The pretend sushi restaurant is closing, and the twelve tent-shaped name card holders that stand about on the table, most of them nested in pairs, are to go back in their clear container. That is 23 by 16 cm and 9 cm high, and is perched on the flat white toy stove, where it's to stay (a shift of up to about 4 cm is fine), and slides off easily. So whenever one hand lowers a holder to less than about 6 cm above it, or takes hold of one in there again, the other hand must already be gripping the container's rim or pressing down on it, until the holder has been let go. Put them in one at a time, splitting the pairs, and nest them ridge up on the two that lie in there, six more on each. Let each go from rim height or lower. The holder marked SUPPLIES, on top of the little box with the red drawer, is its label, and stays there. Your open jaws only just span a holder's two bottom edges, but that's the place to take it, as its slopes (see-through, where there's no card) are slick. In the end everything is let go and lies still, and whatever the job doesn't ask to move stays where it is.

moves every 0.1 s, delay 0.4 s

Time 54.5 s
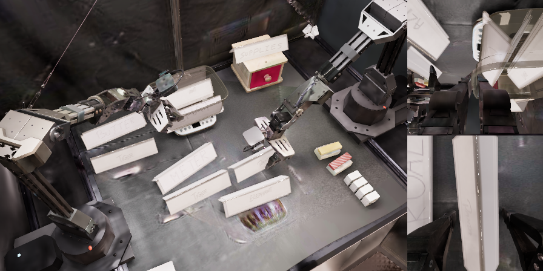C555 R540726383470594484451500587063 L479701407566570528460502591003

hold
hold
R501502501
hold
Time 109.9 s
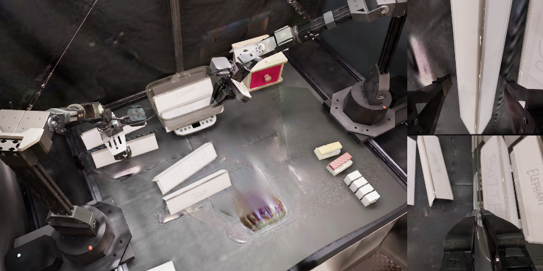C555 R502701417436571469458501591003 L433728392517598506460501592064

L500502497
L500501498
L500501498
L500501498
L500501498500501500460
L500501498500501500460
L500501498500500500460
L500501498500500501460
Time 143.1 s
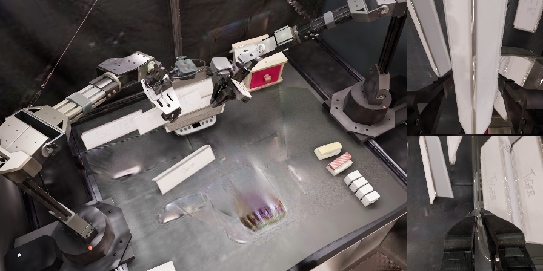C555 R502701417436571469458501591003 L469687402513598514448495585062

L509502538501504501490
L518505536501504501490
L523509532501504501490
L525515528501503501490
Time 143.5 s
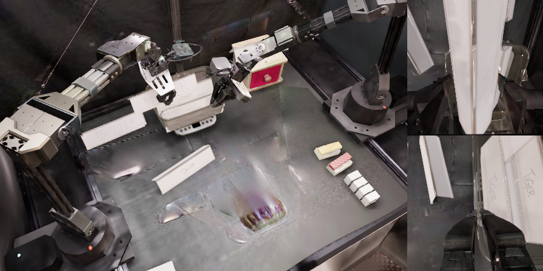C555 R502701417436571469458501591003 L466684416512598516453491588062

L526522525
L525525523
L517526517
L509525511
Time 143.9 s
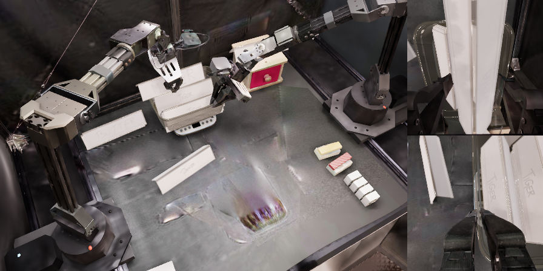C555 R502701417436571469458501591003 L471686428511598517456489589062

L504523507
L503521505
L501519502
L499518499
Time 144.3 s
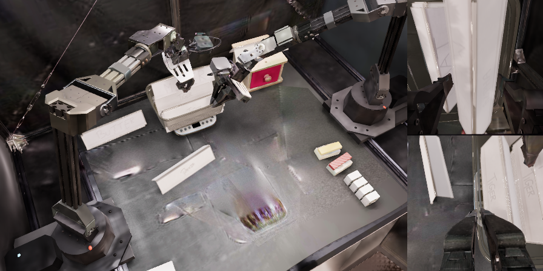C555 R502701417436571469458501591003 L478696436511598517458489590062

L498515498
L497514498
L497514498
L497514498
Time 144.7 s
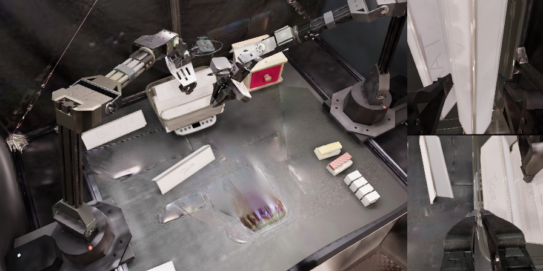C555 R502701417436571469458501591003 L480700438512598519458488590062

L497513498
L496511498
L496509498
L496507498
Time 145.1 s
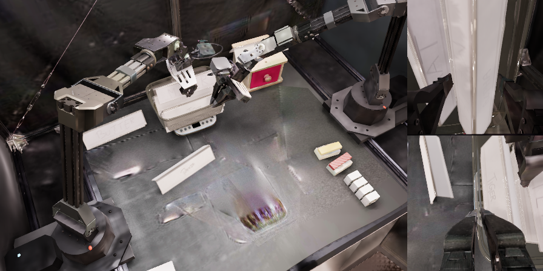C555 R502701417436571469458501591003 L480703438512598519458488590062

L497506497
L497505497
L496505498
L497503498
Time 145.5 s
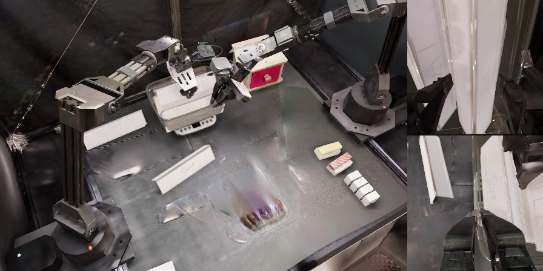C555 R502701417436571469458501591003 L480705438512598519458488590062

L498502499
hold
hold
hold
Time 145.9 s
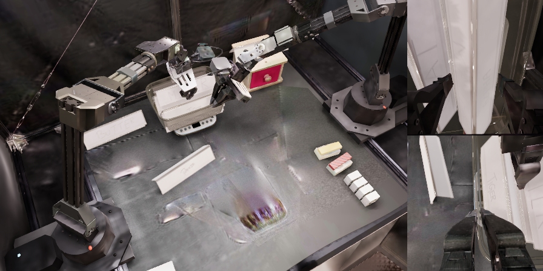C555 R502701417436571469458501591003 L479706438511598518457489590062

hold
L500499500500501500514
hold
hold
hold
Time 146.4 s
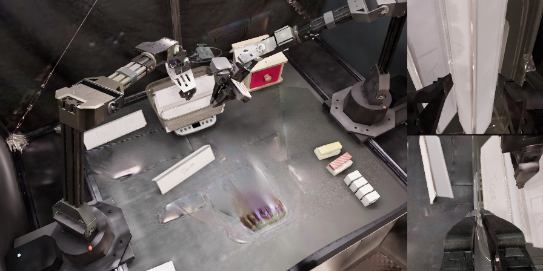C555 R502701417436571469458501591003 L479706438511598517457489590062

hold
hold
hold
hold
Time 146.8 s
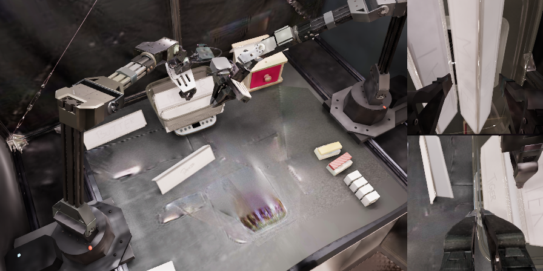C555 R502701417436571469458501591003 L479706438512598517458489590064

L498488497
L496476494
L490458487
L484442482502499499500
L474444472501497498500
L466454464500495498500
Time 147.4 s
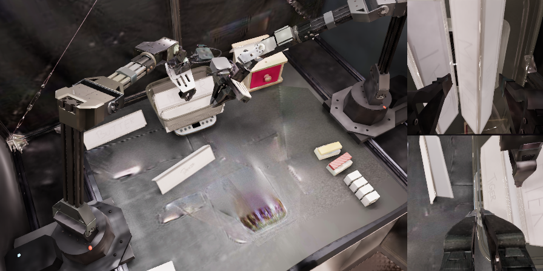C555 R502701417436571469458501591003 L478706437511598516458490590064

L472472460499495498500
L482486459499495498500
L489494458498496499500
L495498472499497499500
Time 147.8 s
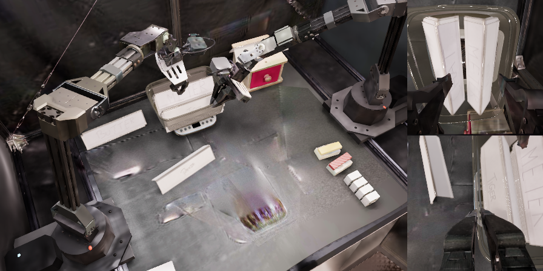C555 R502701417436571469458501591003 L472690429511598516457490590064

L504503472499497499500
L510509467498496499500
L514511461498497498500
L511507472
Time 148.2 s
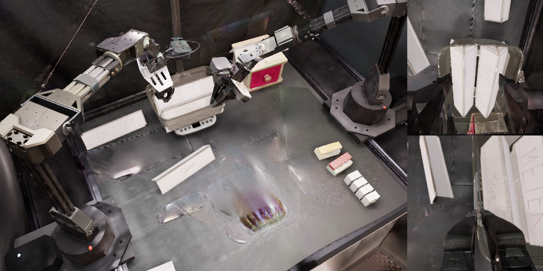C555 R502701417436571469458501591003 L464685416512598515451493587064

L512510473499498499500
L514514470498496499500
L518516465498496499500
L514512474
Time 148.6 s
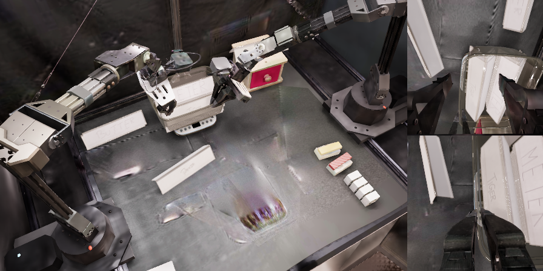C555 R502701417436571469458501591003 L467687404513598513448495585064

L513515476499498500500
L513519473499497499500
L517522468498497499500
L513516476
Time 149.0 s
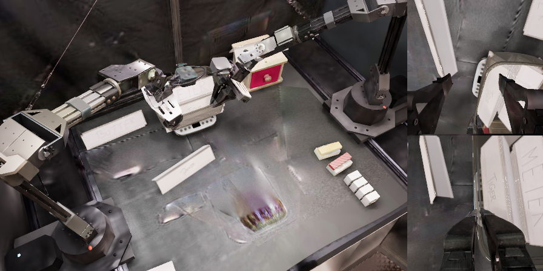C555 R502701417436571469458501591003 L472691393514598512444498583064

L511521480499498500500
L508524483
L509525483499498500500
L508523484
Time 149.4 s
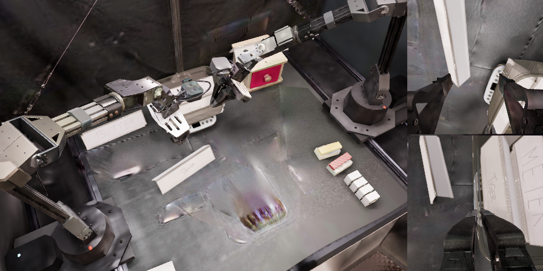C555 R502701417436571469458501591003 L475697386514598511441500581064

L505520488
L504519491
L502518494498499501500
L501517496
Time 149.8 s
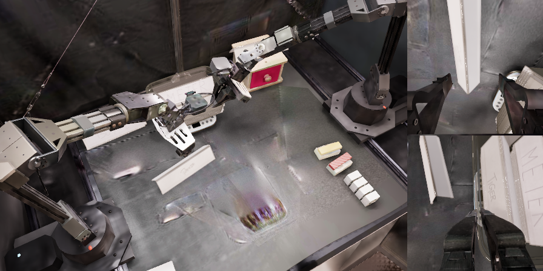C555 R502701417436571469458501591003 L478703380516598511439501579064

L500515496
L500514496
L500514496
L501514496
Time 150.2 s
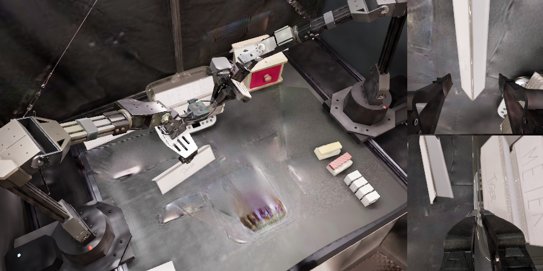C555 R502701417436571469458501591003 L480707378516598511438502579064

L501512496
L500510496
L500508496
L500507497
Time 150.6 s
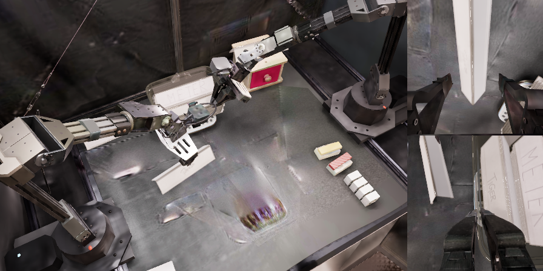C555 R502701417436571469458501591003 L480710377516598510438502578064

L500507497
L500507497
L500504498
L499503498
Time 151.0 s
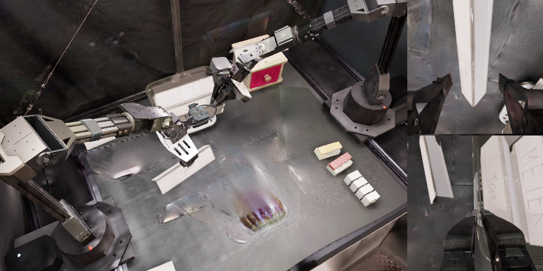C555 R502701417436571469458501591003 L480711377516598510438502578064

hold
hold
hold
hold
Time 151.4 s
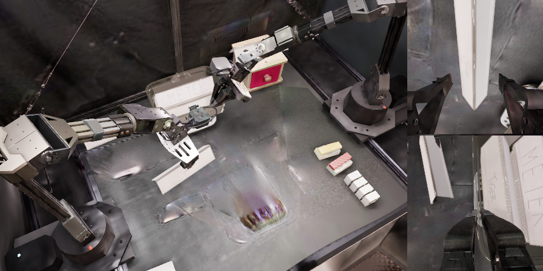C555 R502701417436571469458501591003 L480712377515598509438502578064

L500510500
L500519500
L500525500
L500523500
L500520501500501500500
L500516501
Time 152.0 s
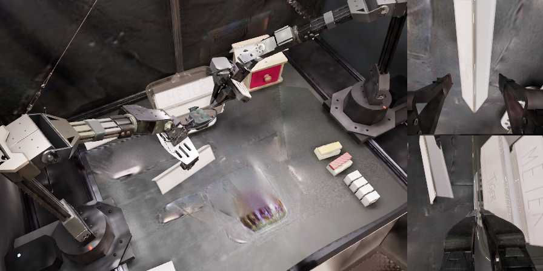C555 R502701417436571469458501591003 L480714376515598509438502578064

L500513501
L499508501
L499506500
L499507500
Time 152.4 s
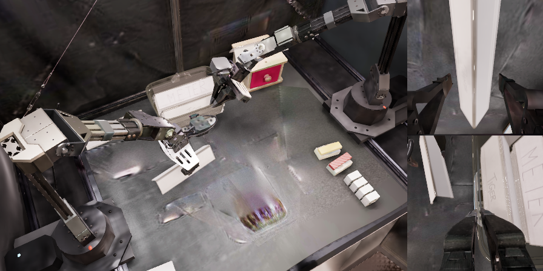C555 R502701417436571469458501591003 L480722377515599509437502578064

L499507501
L499507501
L499508501
L499506501
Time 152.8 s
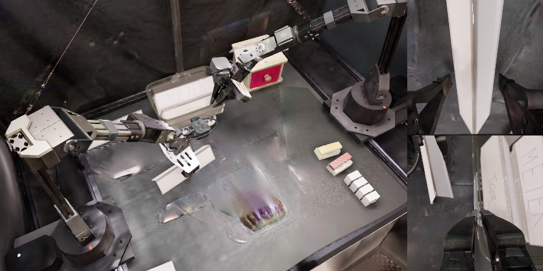C555 R502701417436571469458501591003 L480726377515598509438502578064

L498503500
hold
L498501500
hold
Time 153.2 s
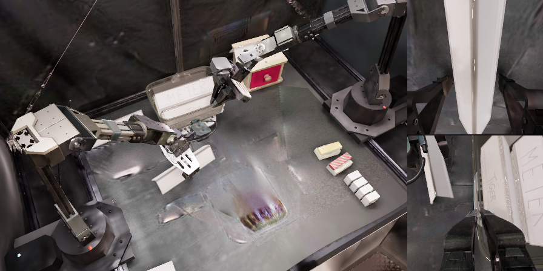C555 R502701417436571469458501591003 L480728377515598509438502578064

L498501500
L498501500
L498501500
hold
L498501501500501500460
L498501501500501500460
L498501500500501500460
L498501500500500500460
L498501500500500500460
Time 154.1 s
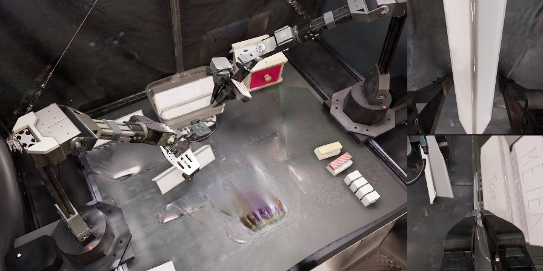C555 R502701417436571469458501591003 L481728377515598509438502578062

L498493500
L498486500
L499468501
L501453502
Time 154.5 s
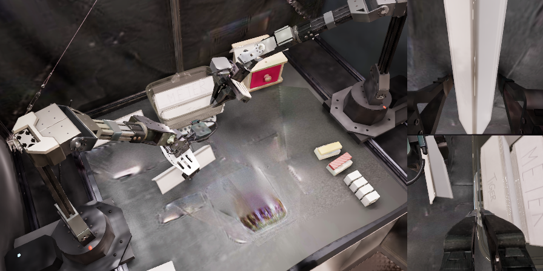C555 R502701417436571469458501591003 L481728377515598509438502579062

L502438509
L501429513502500498490
L495430524501503498490
L488433534501504497490
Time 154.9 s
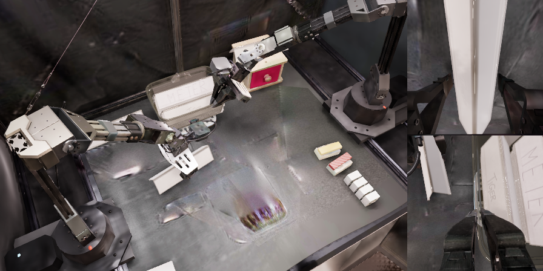C555 R502701417436571469458501591003 L479722375513599507439503579062

L484450541500504496490
L484465541500503496490
L484475540500503497490
L490483529500502498490
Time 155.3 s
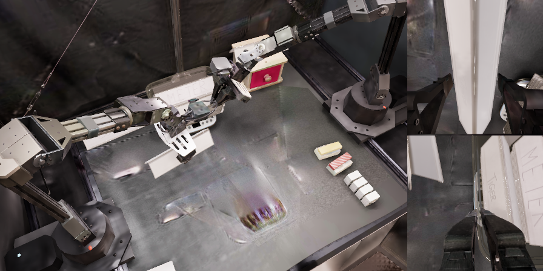C555 R502701417436571469458501591003 L478703379514599506442503581062

L489489530500502498490
L488492535500504497490
L483494542499504497490
L487494533500502498490
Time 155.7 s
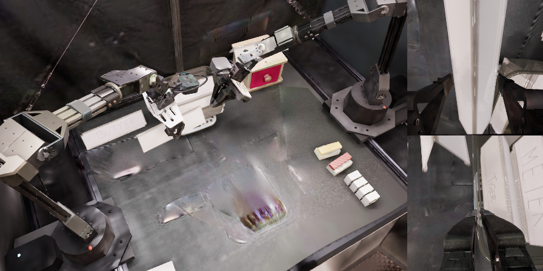C555 R502701417436571469458501591003 L471693392516599504446506584062

L491493533500502498490
L494493537500504497490
L492493544500504497490
L492492535501502497490
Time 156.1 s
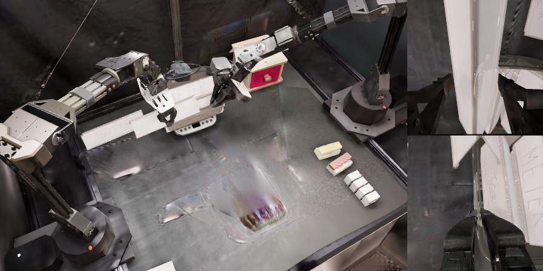C555 R502701417436571469458501591003 L465693403517598500450509586062

L505490532500502498490
L519487533501503497490
L525486535501504497490
L534488526501504498490
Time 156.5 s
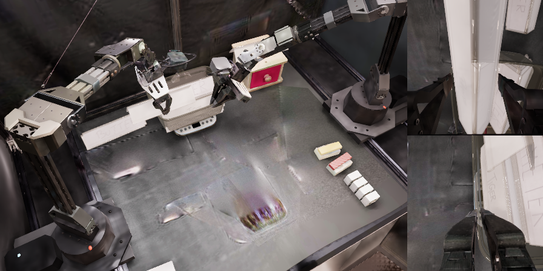C555 R502701417436571469458501591003 L462694414519598497454511588062

L541489516502503498490
L547490509502502498490
L535489505503501498490
L524499501503500498490
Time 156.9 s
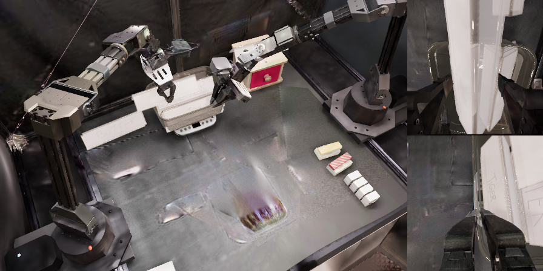C555 R502701417436571469458501591003 L468693424520598495457513589062

L516507500503500498490
L513511499
L513511496
L511507496
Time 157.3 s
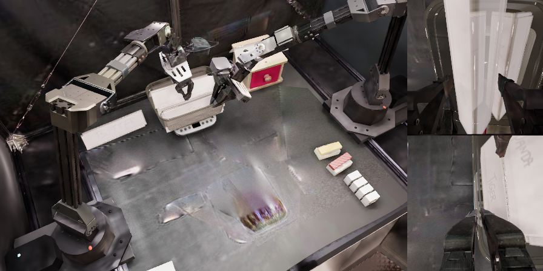C555 R502701417436571469458501591003 L480694425520598495459513590062

L507505497
L505503497
L504501497
L505501497
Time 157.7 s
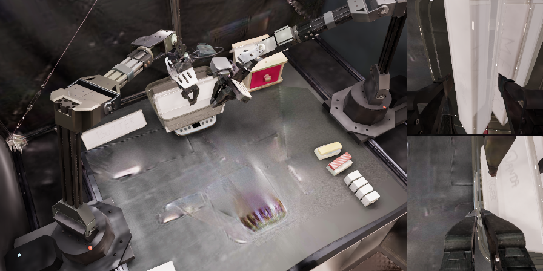C555 R502701417436571469458501591003 L484700425520598496458512590062

L505500498
L505500497
L504500497
L503497499
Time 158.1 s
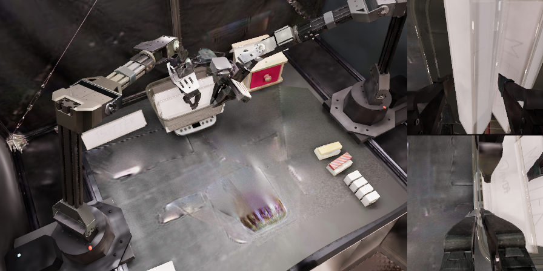C555 R502701417436571469458501591003 L485704424520598496458512590062

L503495499
L503494500
L503493500
L503493500
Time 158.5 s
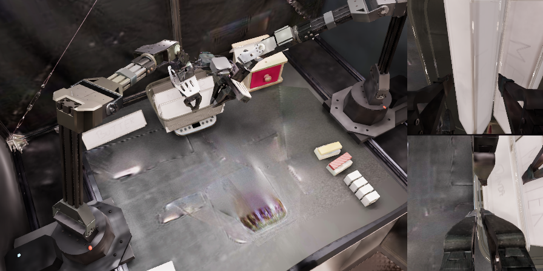C555 R502701417436571469458501591003 L485706423520598496458512590062

L503493500
L503493500
L503493500
L502494501
L501494501
L501494501
